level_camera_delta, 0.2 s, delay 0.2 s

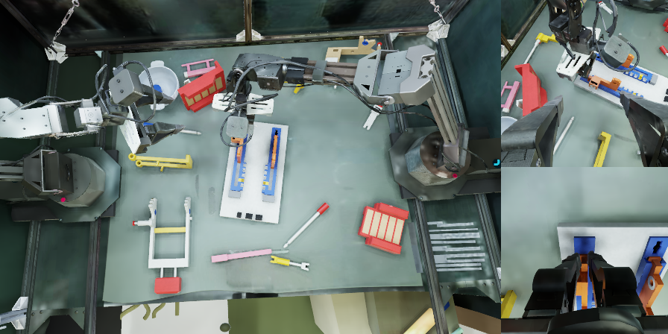R -25 820 335, -2 97 -25, 99 -1 -12, 6. L -167 621 282, 76 56 33, 41 -2 -91, 63. Camera 861, -1 97 26, 100 1 0

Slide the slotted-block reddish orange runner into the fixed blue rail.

R499500497500500500500 L500500500500500500501
